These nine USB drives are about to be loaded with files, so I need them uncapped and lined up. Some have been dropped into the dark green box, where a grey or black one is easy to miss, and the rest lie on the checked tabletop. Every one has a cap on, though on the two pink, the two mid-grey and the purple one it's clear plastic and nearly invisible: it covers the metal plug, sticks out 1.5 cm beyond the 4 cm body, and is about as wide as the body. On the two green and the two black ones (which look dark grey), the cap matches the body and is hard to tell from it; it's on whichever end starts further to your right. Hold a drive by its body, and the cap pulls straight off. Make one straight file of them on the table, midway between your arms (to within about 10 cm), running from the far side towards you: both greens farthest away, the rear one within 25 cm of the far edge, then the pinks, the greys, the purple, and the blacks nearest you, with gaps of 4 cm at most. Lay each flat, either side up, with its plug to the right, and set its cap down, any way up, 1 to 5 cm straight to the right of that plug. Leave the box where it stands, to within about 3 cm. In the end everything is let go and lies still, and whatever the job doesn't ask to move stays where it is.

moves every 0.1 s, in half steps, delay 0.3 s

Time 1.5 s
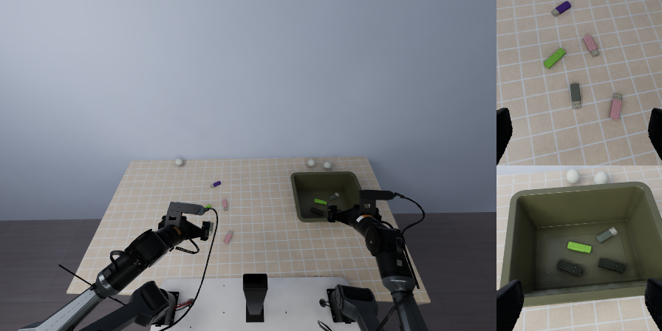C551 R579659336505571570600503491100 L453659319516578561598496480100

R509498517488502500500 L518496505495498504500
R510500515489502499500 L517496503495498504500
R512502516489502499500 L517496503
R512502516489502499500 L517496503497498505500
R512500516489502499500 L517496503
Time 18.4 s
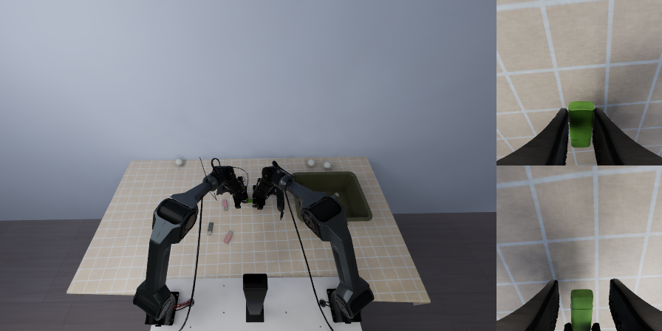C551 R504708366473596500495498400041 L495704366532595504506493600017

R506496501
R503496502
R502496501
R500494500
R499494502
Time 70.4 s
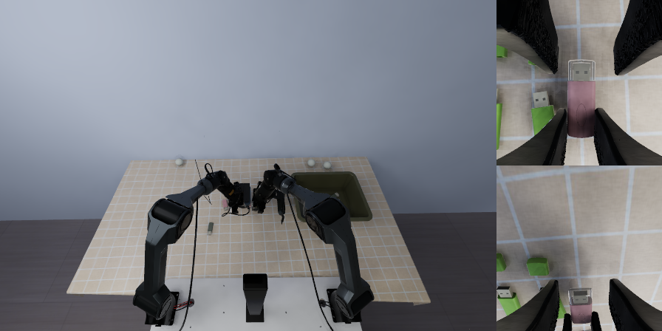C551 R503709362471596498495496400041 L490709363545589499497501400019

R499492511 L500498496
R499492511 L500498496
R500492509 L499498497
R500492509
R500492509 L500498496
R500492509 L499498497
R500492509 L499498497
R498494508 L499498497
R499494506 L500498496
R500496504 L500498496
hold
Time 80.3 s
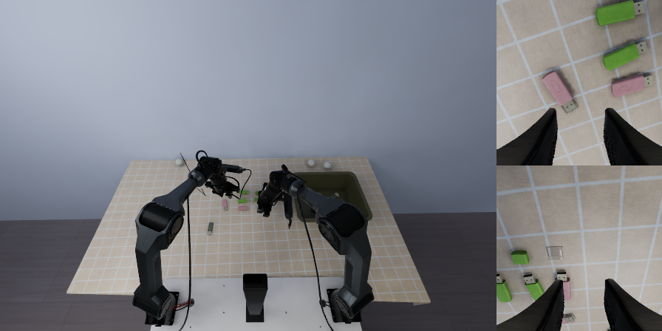C551 R508698353471596499494497400033 L472693364516598507596486477033

R489502499 L488532505491452508500
R491502500 L490522506494466506500
R492502498 L494518506497478505500
R493504496 L499514506498488503500
R493504496 L501514507498490503500
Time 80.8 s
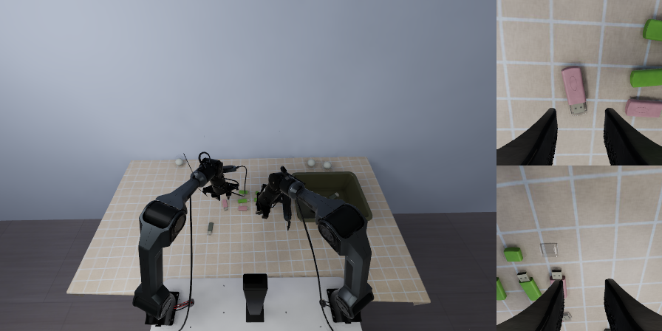C551 R507699352470596499495498400033 L469699363508600503599491513033

R492504498 L499516506496490502500
R494504499 L499516506495490504500
R494504499 L497514505495492504500
R495504497 L497508505
R495504497 L496502502
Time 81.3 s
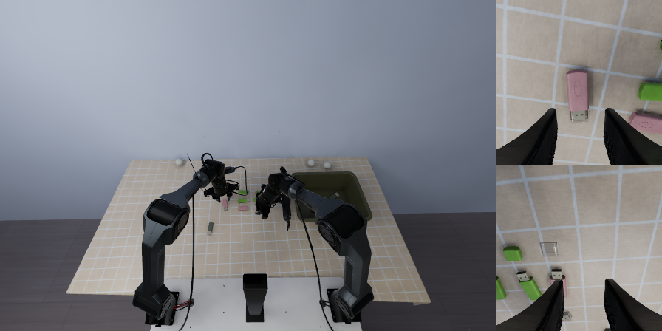C551 R506699352470595500494498400033 L470702364507600502598493520033

R495504497
R495504497
R495504497
R495502497
R497502498
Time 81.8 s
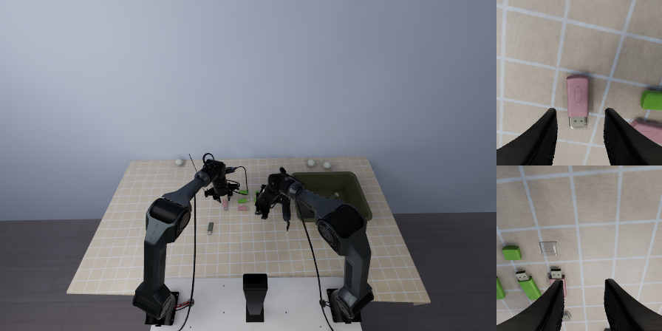C551 R506699352470595500495498400033 L469703364506600501597494522033

hold
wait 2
L499514506497500501500
L498524512496500502500
L497524510
L494524506496500502500
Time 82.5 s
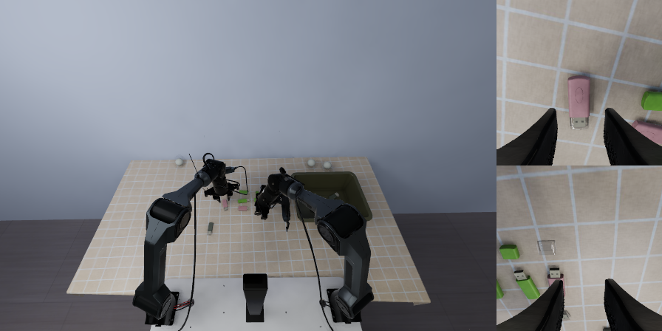C551 R506700352469595499495497400033 L469703365505600501597495522033

L495522504496500502500
L497520505
L495520504497500501500
L496514502
L497514505
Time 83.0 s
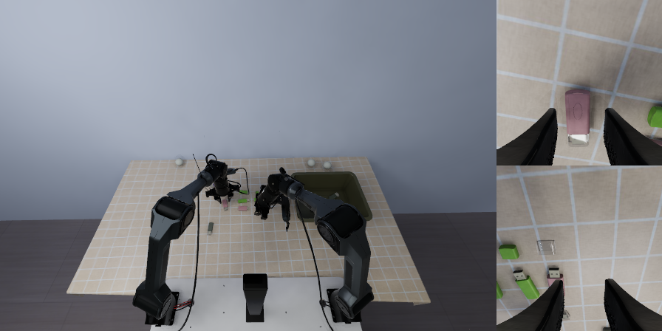C551 R505700352469595499495497400033 L469709366503600497598497522033

L497514505
L496514507
L497510505
L497506505
L497504505
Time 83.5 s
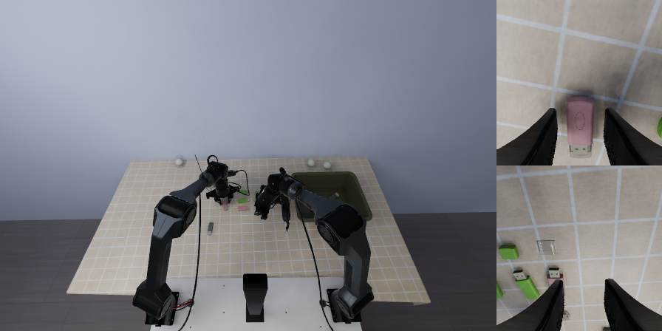C551 R505700352469595499495497400033 L469711365502600495598499522033

L495504504
L497504505
L495504504
L495504504
L495504504
L495504504
L495504504
L496504502
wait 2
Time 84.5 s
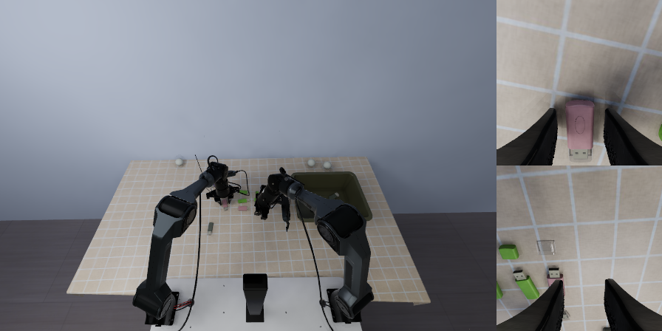C551 R505700352469595499495497400033 L469712366503600496598498522033

hold
R500500500502500501508 L500502500500498500466
R500500500502500501508 L500502500500498500466
R500500500502500501505 L498502499497498501480
L499502497497500501482
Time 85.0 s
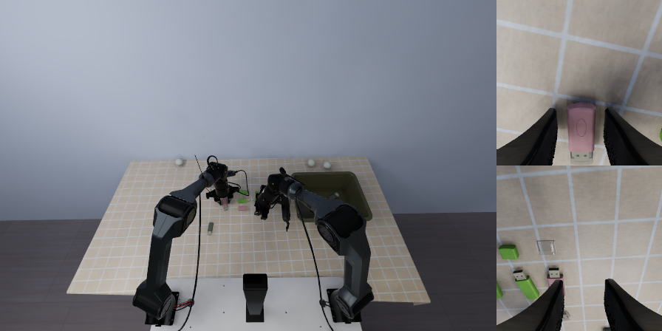C551 R505700352469595499495497400037 L469712366503600497598498522019

R499496502 L498500499497500501482
R499494502 L498502499498500499482
R499496502 L503486495501490498490
R499496502 L507468492502482497490
R499494502 L512462486500468496490
R499494502 L520456486501460494490
R499494502 L527460481499454493490
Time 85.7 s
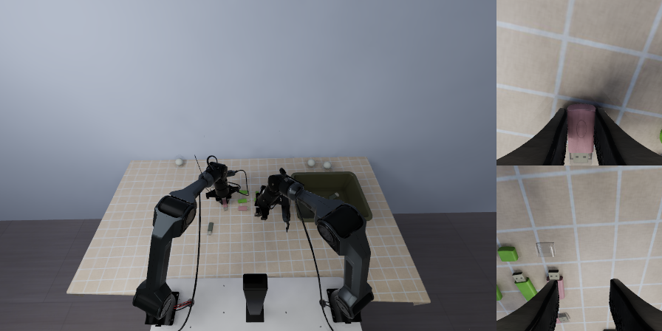C551 R506700352469595499495498400042 L469712365503600496597498525019

R500496500 L530464476498452492490
R499496502 L534470473496452491490
R499496502 L536472472498452492490
R499494502 L540476474498452492490
R499496502 L540478474499452490490
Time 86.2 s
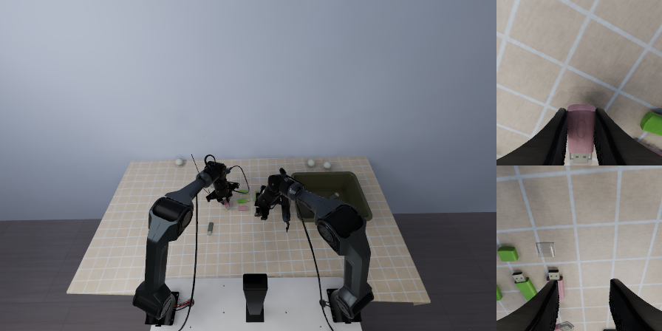C551 R506700352469595499495498400042 L472706363506600498585496552019

R500496500 L540480474499452490490
R499496502 L540482474499452490490
R499496502 L542484475497452489490
R500496500 L542486475497452489490
R500496500 L543488476496452491490
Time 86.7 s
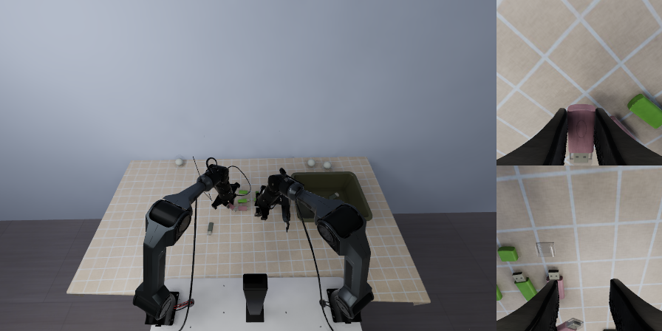C551 R506700352469595499495498400042 L479704357510599499561494579019

R499496502 L543490476496454491490
R499496502 L542494478494454490490
R499494502 L542496478494454490490
R499496502 L541498480494452490490
R499496502 L543500481494452490490
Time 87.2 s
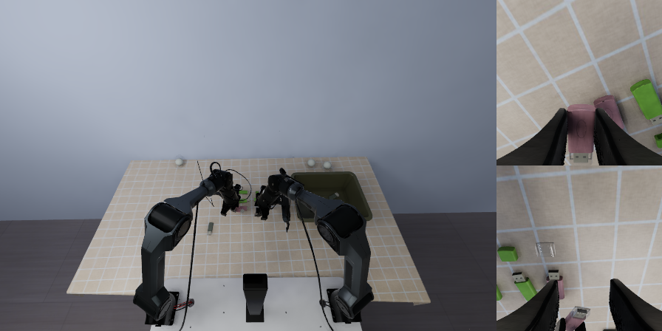C551 R506700352469595499495498400042 L485704354514599500536495593019

R495508502 L540504486494462490490
R492516502 L535504490496474491490
R490524501 L530504492498484495490
R491526500 L526506492498490496490
R494518499 L518506492498492496490
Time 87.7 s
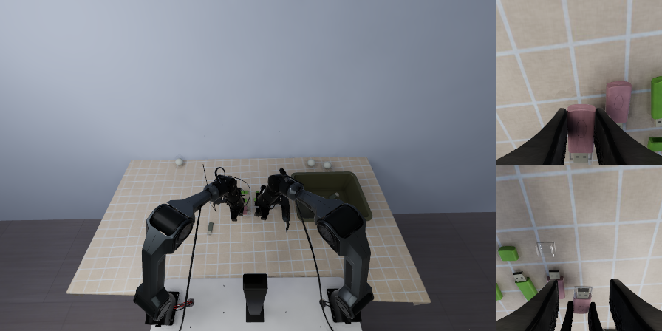C551 R505702353469595500494498400042 L492706352519598502508496600019

R494516499 L511504493
R494516499 L508502493
R494518499 L508500493
R494520499 L508500493
R496514500 L508500493
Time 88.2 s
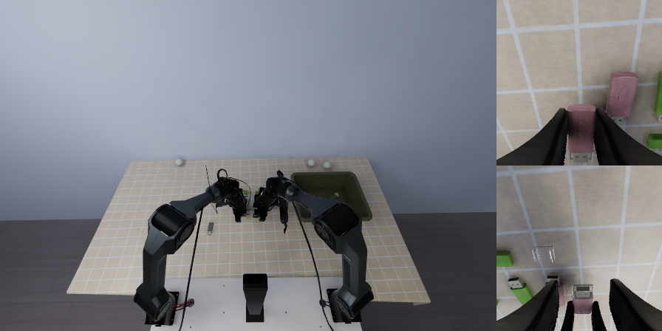C551 R504705352469595500495498400042 L494707351520598503504496600019

R497508498 L507500495
R498504499 L506500497
L506500497
L505500496
L505500496
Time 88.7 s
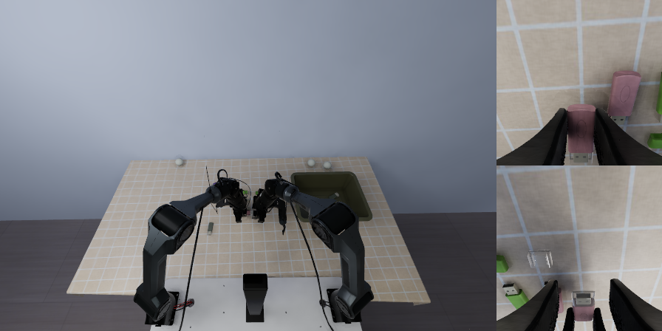C551 R503707352469595500495498400042 L494707351520598503503497600019

L506500497
L506498497
L506500497
L506500497
L506498497
L506498497
L506498497
L506498497
L506500497
L505498496
L504500498
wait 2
R500500500499502502460
R500500500499502502460
R500500500500500500473
R502500501500500500483
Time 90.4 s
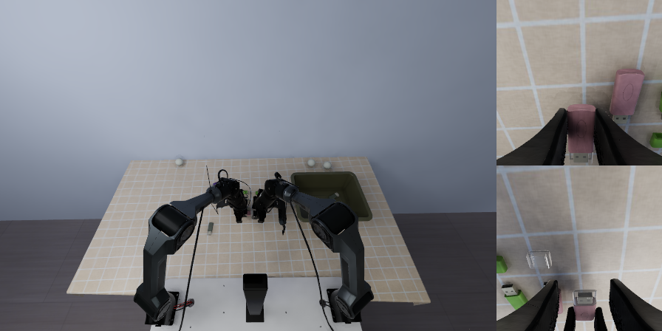C551 R503707352469595500495498400027 L494707351520598502503497600019

R502498501500500500483
R502498501500500500483
R506498501 L496500500
R511498501 L491500500
R522496501 L484502500
R531494502 L477502501
R536492505 L471502502
R540490507 L463502504
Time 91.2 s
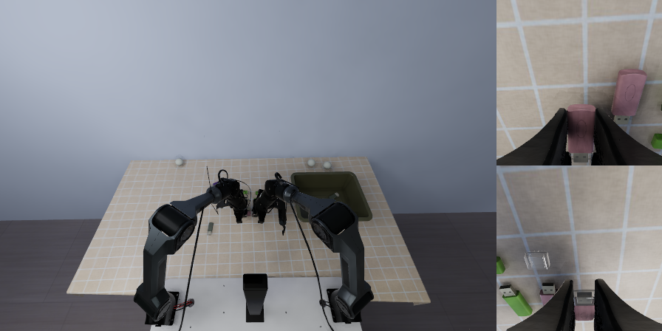C551 R503708351468595499495497400018 L495708350520598502503498600019

R534488505 L469496506
R529486505 L475494507
R512498507502502497490 L484498507503502506490
R499506506501502494490 L492500507503502511490
R492512507502502492490 L496502507504502514490
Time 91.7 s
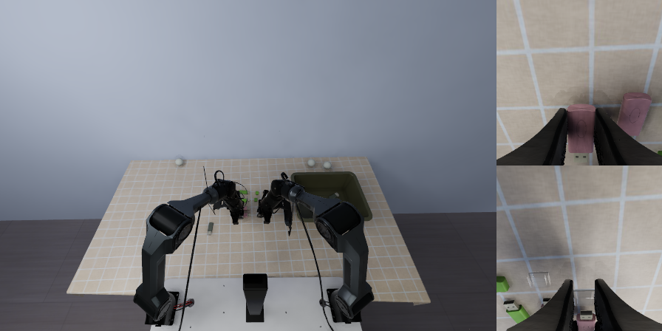C551 R509708351469595499495497400018 L490709350520598500503499600019

R491512508502500492490 L497506505504502514490
R492506509 L496508500500502512490
R494506510 L496508500500502509490
R496508511 L495508502
R496510511 L495508502
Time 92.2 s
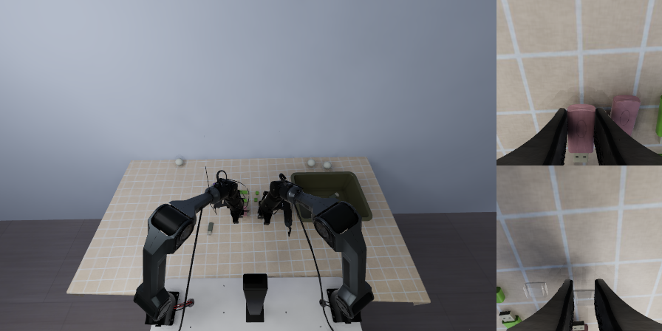C551 R509711350473596498495496400018 L490710351514599503503497600019

R496510511 L495508502
R497504510 L495506502
R498500508 L496504502
R498498508 L496502502
R498498508 L496500502
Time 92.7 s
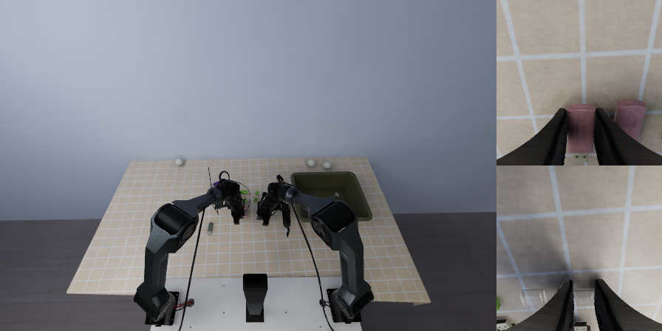C551 R508713351473596498495497400018 L490711351513599502503498600019

R499498506 L494500503
R499498506 L494500503
R499498506 L494500503
R499498506 L494500503
R499498506 L494500503
R499498506 L494500503
R498498503 L496500502
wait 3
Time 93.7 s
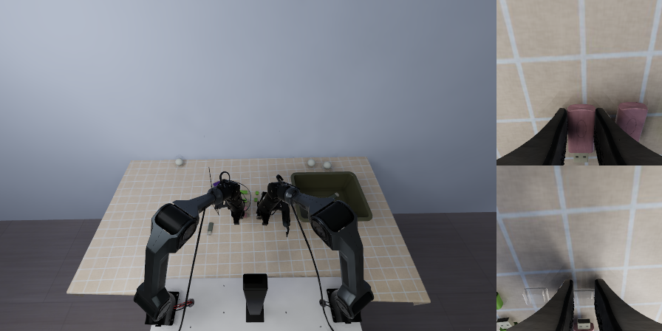C551 R508713352473596499495498400018 L490712351512599502504497600019

hold
hold
R502500501500500500517 L499500502500500500516
R500500500500500500517 L499500502500500500516
R500500500500500500514 L499500502500500500513
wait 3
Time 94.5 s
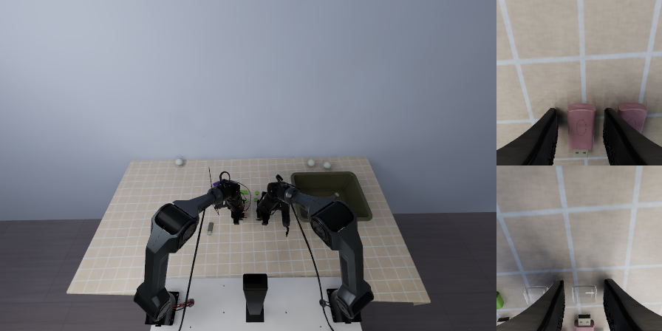C551 R508713352473596499495498400033 L490712351512599502504497600033

hold
R501492498 L495482497500508500500
R504486498 L487466495501516503500
R504480498 L480460491501530503500
R504474498 L474456492501540503500
R505470496501500503500 L471462490501546503500
R504470493 L469466489501548503500
